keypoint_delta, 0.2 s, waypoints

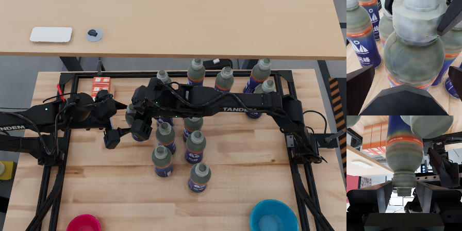R -135 758 376, -79 56 25, -29 0 -96, 39. L -160 813 370, 80 53 26, 31 0 -95, 80. Camera 1018, -1 91 42, 100 1 0

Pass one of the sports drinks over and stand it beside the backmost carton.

R500500500489500463511500537 L504502501499500500499499500
